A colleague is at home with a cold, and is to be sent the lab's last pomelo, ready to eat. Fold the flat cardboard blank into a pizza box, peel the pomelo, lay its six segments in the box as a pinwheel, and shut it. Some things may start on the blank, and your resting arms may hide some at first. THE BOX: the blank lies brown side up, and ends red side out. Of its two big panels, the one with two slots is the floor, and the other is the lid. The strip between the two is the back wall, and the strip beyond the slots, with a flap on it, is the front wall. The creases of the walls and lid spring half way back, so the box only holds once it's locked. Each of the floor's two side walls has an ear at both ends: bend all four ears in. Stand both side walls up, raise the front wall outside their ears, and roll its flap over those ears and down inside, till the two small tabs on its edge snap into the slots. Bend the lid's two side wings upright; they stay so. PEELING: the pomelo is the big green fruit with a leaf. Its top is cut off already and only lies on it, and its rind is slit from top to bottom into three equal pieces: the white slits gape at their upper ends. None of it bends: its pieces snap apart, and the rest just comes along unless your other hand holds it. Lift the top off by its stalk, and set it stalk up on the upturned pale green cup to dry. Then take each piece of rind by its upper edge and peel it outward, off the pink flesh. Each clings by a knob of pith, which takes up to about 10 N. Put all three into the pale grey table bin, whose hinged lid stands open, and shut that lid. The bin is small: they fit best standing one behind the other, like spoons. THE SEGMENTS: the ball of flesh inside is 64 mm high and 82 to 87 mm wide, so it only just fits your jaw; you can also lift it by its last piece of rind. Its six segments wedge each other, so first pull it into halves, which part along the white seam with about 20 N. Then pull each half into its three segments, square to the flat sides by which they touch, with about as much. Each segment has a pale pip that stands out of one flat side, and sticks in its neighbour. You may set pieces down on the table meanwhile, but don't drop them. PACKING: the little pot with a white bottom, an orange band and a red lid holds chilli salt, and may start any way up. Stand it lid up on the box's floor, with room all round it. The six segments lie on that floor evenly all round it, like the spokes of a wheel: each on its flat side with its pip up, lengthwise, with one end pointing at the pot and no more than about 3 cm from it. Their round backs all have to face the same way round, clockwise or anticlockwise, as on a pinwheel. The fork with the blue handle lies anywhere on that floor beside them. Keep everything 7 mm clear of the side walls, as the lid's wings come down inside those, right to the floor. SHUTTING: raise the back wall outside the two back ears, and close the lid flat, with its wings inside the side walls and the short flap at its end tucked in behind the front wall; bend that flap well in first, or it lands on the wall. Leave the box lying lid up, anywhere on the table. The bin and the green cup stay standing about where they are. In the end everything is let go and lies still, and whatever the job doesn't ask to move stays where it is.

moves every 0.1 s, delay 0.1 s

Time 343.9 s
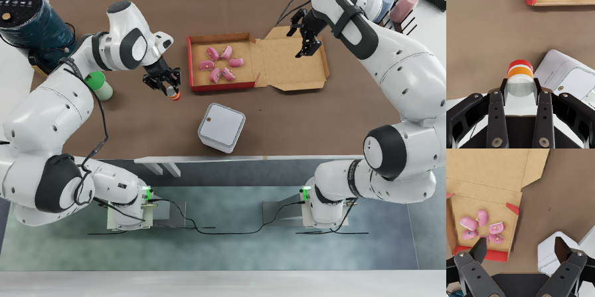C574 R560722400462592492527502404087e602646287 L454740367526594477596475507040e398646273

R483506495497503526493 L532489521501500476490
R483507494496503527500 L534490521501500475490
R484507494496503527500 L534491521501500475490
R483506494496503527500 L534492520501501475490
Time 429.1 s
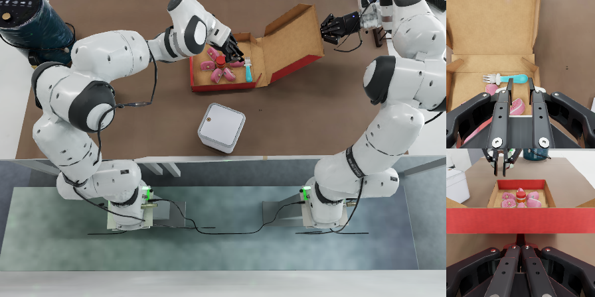C574 R587743428409542494494500600000e616661331 L517747408561579497503494400024e411655321

L449499500502500506500
L457499499502500505500
L455498500502500505492
L454498500502500505492
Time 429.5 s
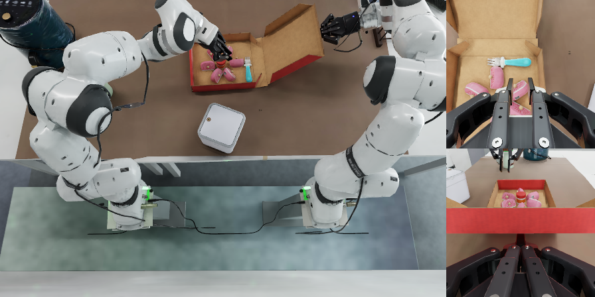C574 R587743428409542494494500600000e616661331 L504748410558581498504495400023e409652316

L449498501501500506493
L457497500501500505500
L456497500501500505500
L455497500502500505500
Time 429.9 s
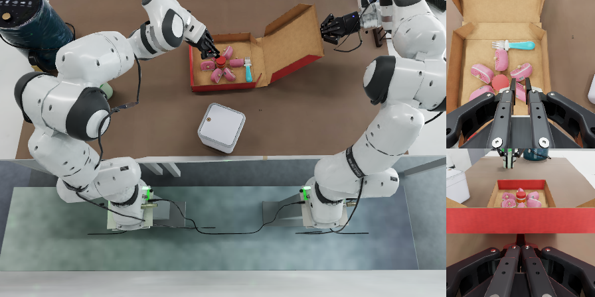C574 R587743428409542494494500600000e616661331 L492748413555583499504496400016e408651313

L450497501502500505500
L458497500502500505500
L457496500501500505492
L455497500501500505492
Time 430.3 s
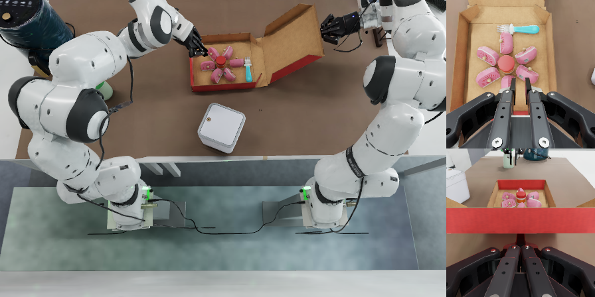C574 R587743428409542494494500600000e616661331 L481749415553585500505497400015e407650311

L450497501501500506493
L457498500502500506500
L455498500502501506500
L453498499502501507500
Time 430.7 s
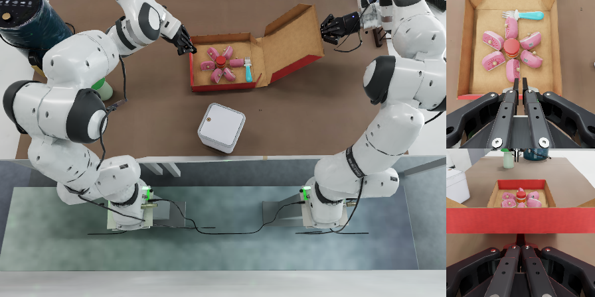C574 R587743428409542494494500600000e616661331 L471749417552586501506497400008e406650309

L447499500501501508500
L455498499501501507500
L455504500501501507493
L455509500501501508493
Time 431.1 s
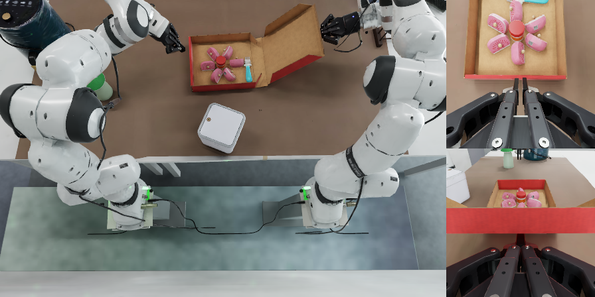C574 R587743428409542494494500600000e616661331 L458749420549587502507498400007e405649308

L457512500501501508493
L469523499501501506500
L482534499501501505500
L491530500501502504500
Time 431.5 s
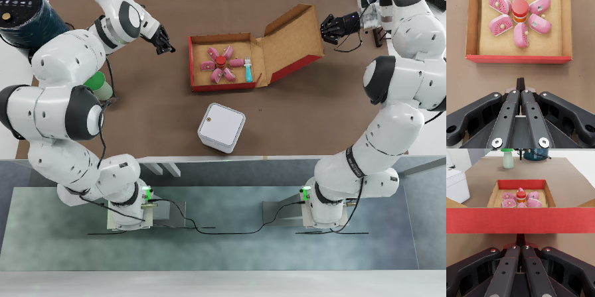C574 R587743428409542494494500600000e616661331 L449754420545589502507499400001e404649310

L498533501501502504500
L503531502501502503499
L505530503501502503500
L503522502501502503500
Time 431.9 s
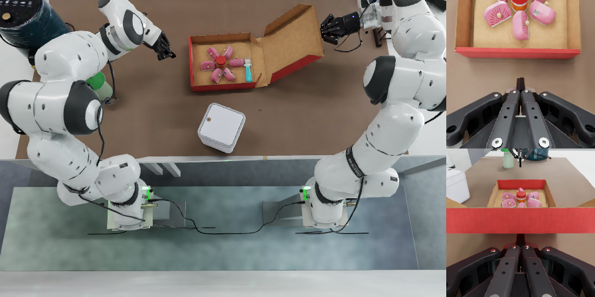C574 R587743428409542494494500600000e616661331 L449762420545589502507498400001e403651313

L502519502501502503500
L501516502502502503500
L500515502502502503500
L500514501502502504500
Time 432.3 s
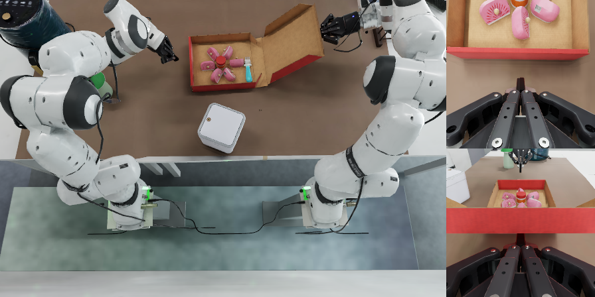C574 R587743428409542494493500600000e616661331 L451768420545589502507498400001e402652316

L500513501502501503500
L500512502501501503500
L500512501501501503500
L501512502501502503500
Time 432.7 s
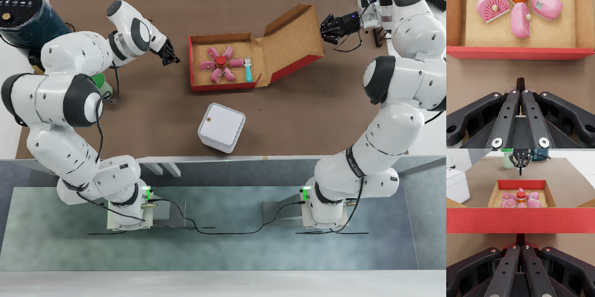C574 R587743428409542494493500600000e616661331 L452771420545589502507498400001e401653318

L500510502501502503500
L499507502501501503500
L498505502502501503500
L497503502502501503500
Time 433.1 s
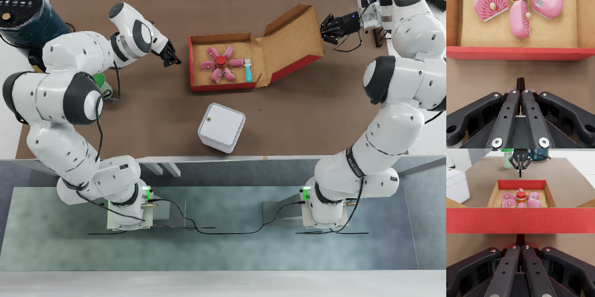C574 R587743428409542494493500600000e616661331 L452773420545589501507498400001e401653320

L497502502502501503500
L497502501501501503500
L497502501501501503500
L498502501501502503500
L498502501501501503500
R486488498500500495500 L497502501501501503500
R472476497501500490500 L497502501501501503500
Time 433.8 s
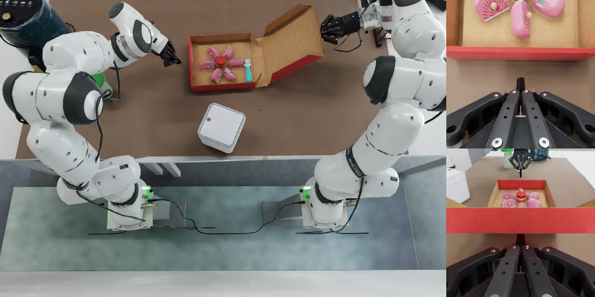C574 R587743429409542494493500600000e615660330 L452773420545589502507498400001e401653320

R459465496501500485500 L497502501501501503500
R451457493500501481500 L497502501501501503500
R450460489499502481500 L497502501501501503500
R453467487499502483500 L498502501
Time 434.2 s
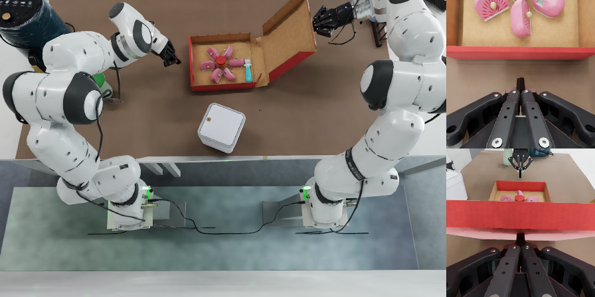C574 R576734430413550493491499600000e612658326 L452773420544590502506499400001e401653320

R464479486499503487500 L499502501
R467488486499503490500
R466492486499503491500
R469494487498503492500
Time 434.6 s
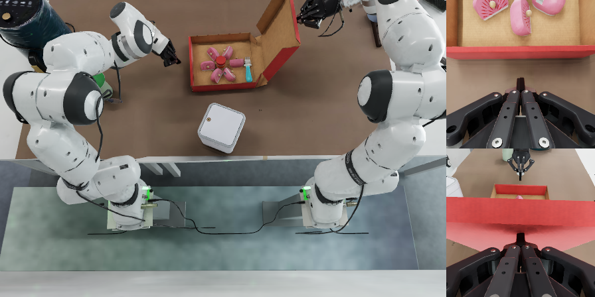C574 R561724429418557493491498600000e607653319 L452774420543590502505500400001e401653320

R465493487498503492500
R462492487499503491500
R466493487499503491500
R463496487500503491500
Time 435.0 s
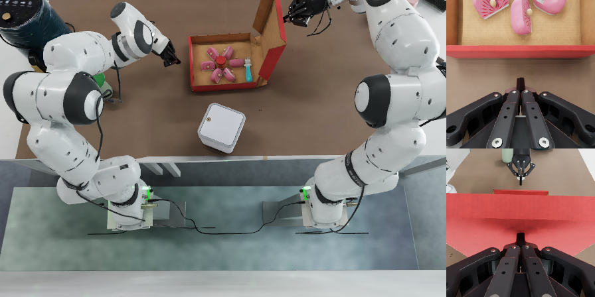C574 R549722428420560493491499600000e604652317 L452774420542591502506500400001e401654320

R461499487500503490500
R466502488500503491500
R464503488500504490500
R463503488500504490500
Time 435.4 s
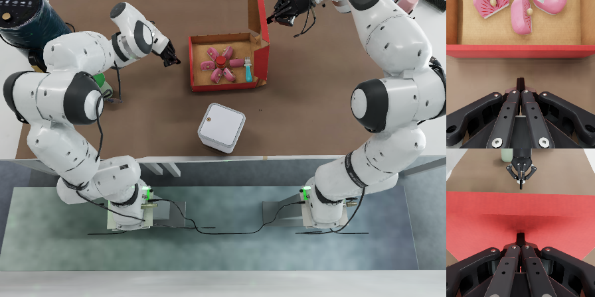C574 R538721427423563493490499600000e601652316 L452774420542591502506499400001e401654320

R467502488500504491500
R465505489500503491500
R464509490500503490500
R469510492501503490500
